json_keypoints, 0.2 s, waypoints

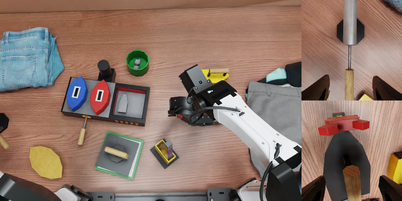R 282 -131 100, 23 -7 -97, 97 1 23, 63. L 216 517 154, 31 28 -91, 68 -73 0, 52. Camera 25 31 893, 34 -1 -94, -3 -100 0
{"right": {"points": [254.3, -123.1, 216.0, 242.1, -131.5, 89.9, 322.5, -130.5, 109.2]}, "left": {"points": [179.6, 482.6, 262.9, 240.6, 490.2, 153.8, 191.9, 542.8, 153.8]}}

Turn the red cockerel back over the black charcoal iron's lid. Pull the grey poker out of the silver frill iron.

{"right": {"points": [278.4, -113.6, 223.3, 243.3, -111.1, 101.2, 326.6, -107.1, 105.9]}, "left": {"points": [174.6, 482.8, 242.9, 235.5, 490.2, 133.8, 187.0, 543.1, 133.9]}}
